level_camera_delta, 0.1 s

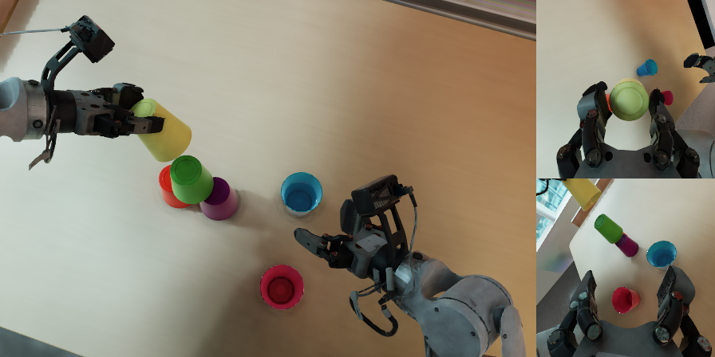R 79 734 158, -68 44 59, 73 50 46, 96. L -181 678 309, 77 59 24, 57 -47 -67, 59. Camera 939, 0 96 29, 100 0 0

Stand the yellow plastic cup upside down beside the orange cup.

R476515468504481475501 L462517491519511525459
